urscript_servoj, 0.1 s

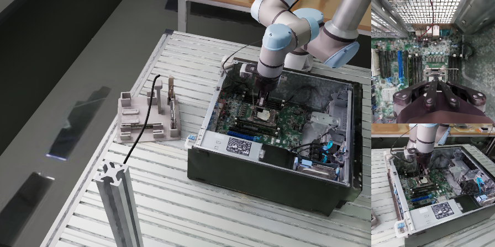R joints 53 -100 143 -133 -90 -126, 331 -81 59, 0 0 -100, -100 0 0, 0. Camera 1239 -78 998, -62 -19 -76, -30 95 1
servoj([0.9287, -1.7499, 2.4919, -2.3251, -1.5790, -2.2039])
rq_move(254)

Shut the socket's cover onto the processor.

servoj([0.9274, -1.7387, 2.4968, -2.3395, -1.5774, -2.2054])
rq_move(255)
